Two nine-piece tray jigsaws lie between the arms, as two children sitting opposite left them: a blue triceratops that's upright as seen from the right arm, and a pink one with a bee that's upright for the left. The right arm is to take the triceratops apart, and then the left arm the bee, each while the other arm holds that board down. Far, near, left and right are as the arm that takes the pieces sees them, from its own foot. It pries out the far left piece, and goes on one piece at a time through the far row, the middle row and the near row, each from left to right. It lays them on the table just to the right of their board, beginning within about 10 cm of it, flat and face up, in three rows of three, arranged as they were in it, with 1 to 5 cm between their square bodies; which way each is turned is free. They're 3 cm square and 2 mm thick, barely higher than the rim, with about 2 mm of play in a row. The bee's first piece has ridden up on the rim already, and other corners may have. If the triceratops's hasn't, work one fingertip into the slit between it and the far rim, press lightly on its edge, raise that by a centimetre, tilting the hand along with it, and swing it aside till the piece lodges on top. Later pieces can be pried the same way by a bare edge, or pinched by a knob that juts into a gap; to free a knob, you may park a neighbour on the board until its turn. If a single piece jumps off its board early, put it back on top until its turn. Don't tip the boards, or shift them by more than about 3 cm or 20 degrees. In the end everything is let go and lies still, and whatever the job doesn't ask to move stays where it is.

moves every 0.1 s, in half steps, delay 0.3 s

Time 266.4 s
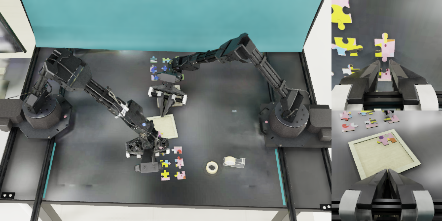C556 R499811457475541412404499527000 L486813412500600501401500489013

R507518504 L510474497498500492500
R507518504 L517460508499468496500
R507518504 L521448517500436500500
R508518506 L536446539500410500500
R507518504 L550450556499400496500
R507518504 L558460571498392494500
R507518504 L560468578500388492500
R507518504 L556482578500388494500
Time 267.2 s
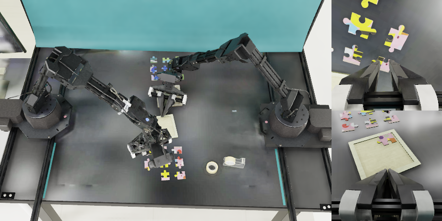C556 R499811457475541412404499527000 L488809417497600502414498450013

R507518504 L553494574501392496500
R508518506 L541504557499402498500
R507518504 L533506541501410496500
R507518504 L517512522501448496500
